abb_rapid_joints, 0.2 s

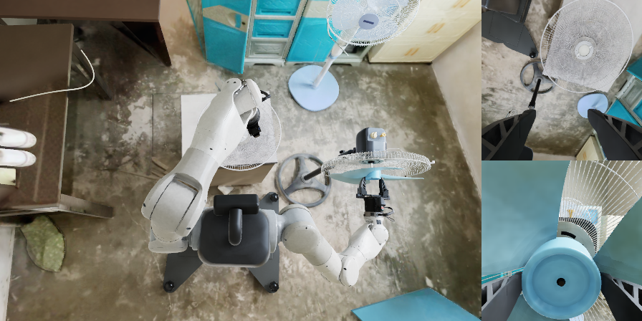R joints -134 -52 132 -61 69 -33 56, 222 -650 227, 99 -8 7, -8 -100 2, 71. L joints -85 -101 62 -87 54 -43 59, 360 -69 540, 18 -22 -96, 92 38 8, 55. Camera -23 39 1409, 27 -7 -96, -3 -100 7
T_ROB_R: MoveAbsJ [-134.5,-51.8,131.8,-60.7,68.6,-32.8,56.0], vmax, fine, tool0;
T_ROB_R: g_MoveTo 70.8;
T_ROB_L: MoveAbsJ [-84.6,-101.0,62.4,-87.4,53.8,-43.1,58.7], vmax, fine, tool0;
T_ROB_L: g_MoveTo 54.7;

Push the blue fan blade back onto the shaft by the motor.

T_ROB_R: MoveAbsJ [-133.8,-51.3,131.3,-60.8,68.3,-32.7,55.2], vmax, fine, tool0;
T_ROB_R: g_MoveTo 30.5;
T_ROB_L: g_MoveTo 55.4;
